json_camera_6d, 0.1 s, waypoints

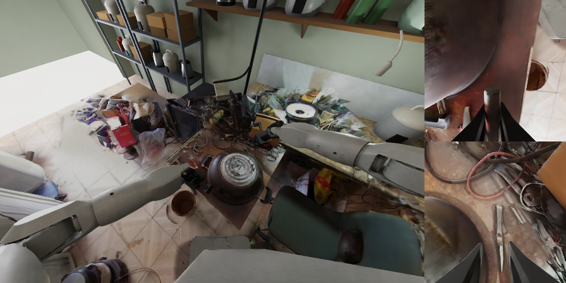R 283 4 881, -33 35 88, 87 -26 43, 29. L -69 241 783, 24 48 84, -57 77 -28, 15. Base. Head 0 54. Camera 837, -1 -59 -80
{"right": {"position": [0.283, 0.004, 0.881], "rotation": [-0.374, -0.901, 0.220, 0.867, -0.255, 0.427], "gripper": 0.029}, "left": {"position": [-0.069, 0.241, 0.783], "rotation": [0.783, 0.418, -0.460, -0.575, 0.769, -0.279], "gripper": 0.015}, "base": [0.000, 0.000, 0.000], "head": [0.000, 0.941]}

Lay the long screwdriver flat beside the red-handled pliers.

{"right": {"position": [0.284, 0.011, 0.893], "rotation": [-0.389, -0.891, 0.234, 0.876, -0.279, 0.393], "gripper": 0.030}, "left": {"position": [-0.068, 0.248, 0.791], "rotation": [0.796, 0.407, -0.449, -0.564, 0.767, -0.306], "gripper": 0.000}, "base": [0.000, 0.000, 0.001], "head": [0.000, 0.929]}
